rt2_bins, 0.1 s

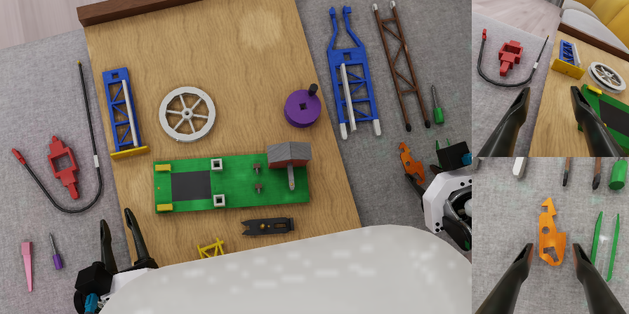R 232 -290 15, 58 10 -81, 13 -99 -2, 36. L 248 174 53, 97 9 -22, 17 -91 37, 38. Camera 163 17 781, 19 -4 -98, -20 -98 0

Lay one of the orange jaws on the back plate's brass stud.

0 128 128 127 128 128 128 6 128 128 128 128 128 128 0
